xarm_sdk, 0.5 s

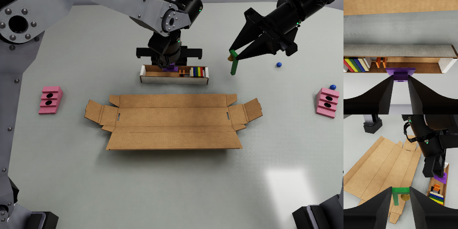R 342 -151 160, -28 81 -51, 94 33 0, 28. L 429 4 59, 53 -4 -84, 6 100 -1, 22. Camera -88 8 471, 62 -1 -78, -2 -100 0
right.set_servo_cartesian([341.9, -151.1, 160.0, 179.8, -59.0, 109.3])
right.set_gripper_position(270)
left.set_servo_cartesian([428.6, 3.7, 58.8, -179.7, 32.4, 176.9])
left.set_gripper_position(212)

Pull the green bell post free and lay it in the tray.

right.set_servo_cartesian([342.1, -150.8, 160.1, 179.9, -59.1, 109.2])
right.set_gripper_position(156)
left.set_servo_cartesian([432.1, 1.5, 38.7, -179.7, 31.8, 176.7])
left.set_gripper_position(165)
